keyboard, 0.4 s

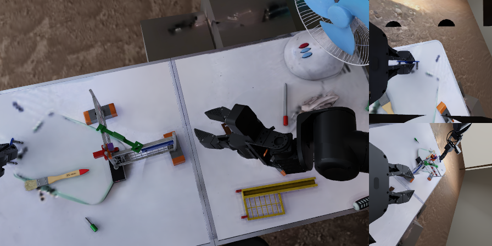R 51 900 317, -63 65 43, 53 -5 84, 45. L -511 1083 305, -7 86 50, 98 15 -13, 9. Camera 1112, 0 94 34, 100 0 0

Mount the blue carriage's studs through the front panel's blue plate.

R> a52 r10 s9 i7 q4 j3 z39 L> d32 r37 s3 i2 e2 l5 x9
